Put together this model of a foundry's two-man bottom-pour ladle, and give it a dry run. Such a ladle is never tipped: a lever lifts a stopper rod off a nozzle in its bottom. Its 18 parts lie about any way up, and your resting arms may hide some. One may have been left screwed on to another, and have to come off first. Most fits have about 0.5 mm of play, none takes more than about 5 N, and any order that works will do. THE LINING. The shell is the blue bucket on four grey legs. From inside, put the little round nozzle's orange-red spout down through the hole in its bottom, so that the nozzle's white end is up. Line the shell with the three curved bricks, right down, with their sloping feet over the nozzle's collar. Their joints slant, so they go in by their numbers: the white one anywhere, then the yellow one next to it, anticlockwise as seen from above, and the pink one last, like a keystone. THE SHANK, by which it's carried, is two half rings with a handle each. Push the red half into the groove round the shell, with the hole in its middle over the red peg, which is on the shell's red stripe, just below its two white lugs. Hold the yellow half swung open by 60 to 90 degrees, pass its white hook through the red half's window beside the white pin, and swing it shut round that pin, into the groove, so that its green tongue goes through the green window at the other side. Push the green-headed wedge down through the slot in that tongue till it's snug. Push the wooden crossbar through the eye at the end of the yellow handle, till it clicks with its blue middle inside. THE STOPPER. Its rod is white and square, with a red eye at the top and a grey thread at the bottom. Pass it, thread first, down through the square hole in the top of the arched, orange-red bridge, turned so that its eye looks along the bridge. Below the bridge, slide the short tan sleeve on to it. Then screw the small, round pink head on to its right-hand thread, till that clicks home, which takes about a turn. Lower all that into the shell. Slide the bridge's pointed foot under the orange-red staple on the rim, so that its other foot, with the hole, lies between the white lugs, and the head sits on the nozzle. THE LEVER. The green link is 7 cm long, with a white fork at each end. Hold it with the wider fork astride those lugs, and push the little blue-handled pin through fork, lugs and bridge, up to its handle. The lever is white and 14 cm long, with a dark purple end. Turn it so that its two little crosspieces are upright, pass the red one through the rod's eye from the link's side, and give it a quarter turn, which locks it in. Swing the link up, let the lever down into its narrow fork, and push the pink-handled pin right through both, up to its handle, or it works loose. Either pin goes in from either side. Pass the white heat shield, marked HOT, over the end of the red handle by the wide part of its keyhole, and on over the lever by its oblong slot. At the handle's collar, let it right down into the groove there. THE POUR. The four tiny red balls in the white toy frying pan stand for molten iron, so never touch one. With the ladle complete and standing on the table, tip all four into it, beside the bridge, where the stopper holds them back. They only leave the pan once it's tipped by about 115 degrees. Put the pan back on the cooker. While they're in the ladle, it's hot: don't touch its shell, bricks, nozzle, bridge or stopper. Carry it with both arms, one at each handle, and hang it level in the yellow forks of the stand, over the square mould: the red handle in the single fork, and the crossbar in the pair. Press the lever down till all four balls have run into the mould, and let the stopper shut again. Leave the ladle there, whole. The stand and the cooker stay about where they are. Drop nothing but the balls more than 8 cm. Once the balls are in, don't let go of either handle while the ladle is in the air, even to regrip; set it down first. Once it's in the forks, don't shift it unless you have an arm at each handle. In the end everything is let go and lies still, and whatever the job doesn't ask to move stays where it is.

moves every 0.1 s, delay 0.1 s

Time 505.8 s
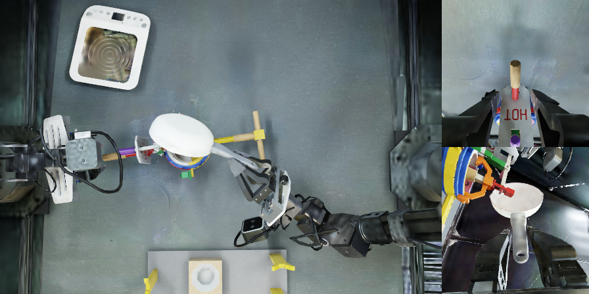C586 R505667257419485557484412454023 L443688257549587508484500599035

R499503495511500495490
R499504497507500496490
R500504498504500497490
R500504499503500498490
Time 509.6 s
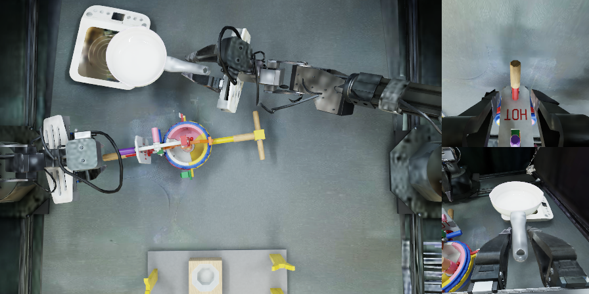C586 R478681304406529517518500598023 L443688257549587508484500599035

R450514536502493502490
R461518527502493501490
R470521520502493500490
R483518513501497501490
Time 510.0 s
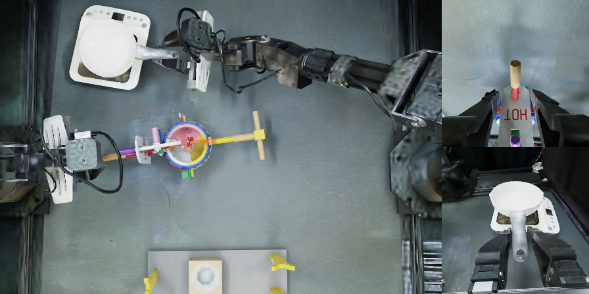C586 R465692311405531508508499600023 L443688257549587508484500599035

R491515509501500503490
R495506507500501504490
R496500507500502504490
R497496507500502502490
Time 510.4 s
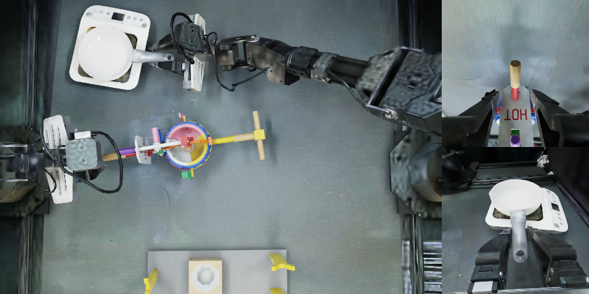C586 R463698312405529506506500600023 L443688257549587508484500599035

R498495507
R499496506
R499495506
R499495506
R499495506
R499495506
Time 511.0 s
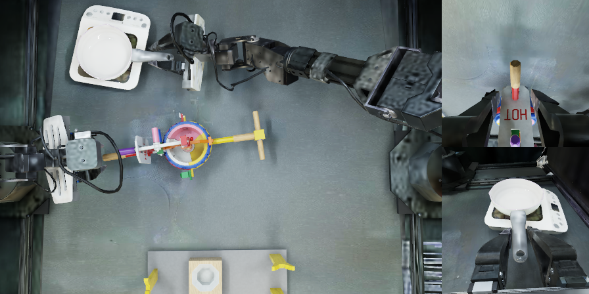C586 R462699312405529507507499600023 L443688257549587508484500599035

R499495505
R500495504
R500495503
R500496502
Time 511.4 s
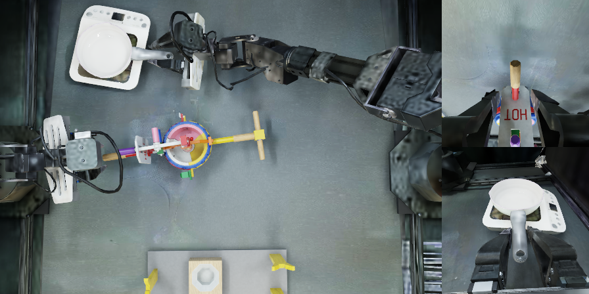C586 R462699313405529508508499600023 L443688257549587508484500599035

R500496501
R499496500
R499496499
R499497499
R499498499
R499498499
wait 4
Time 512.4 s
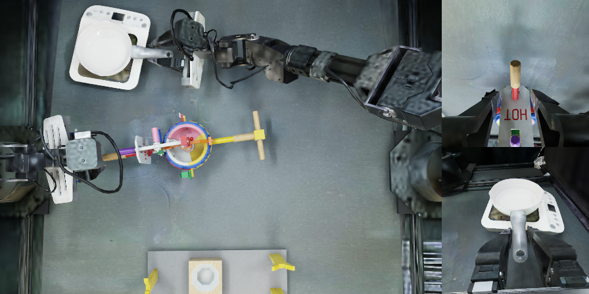C586 R462698313405529508508500600023 L443688257549587508484500599035

R500499500500500500518
R500499500500500500518
R500499500500500500514
hold
